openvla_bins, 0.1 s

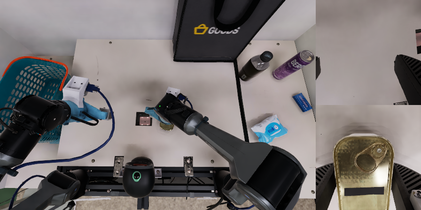R 43 58 667, 4 20 98, 97 24 -9, 63. L -230 20 570, 4 1 100, 98 18 -4, 94. Camera 835, 0 -28 -96

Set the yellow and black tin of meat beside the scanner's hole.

128 126 123 130 128 128 254 128 128 128 128 128 128 237
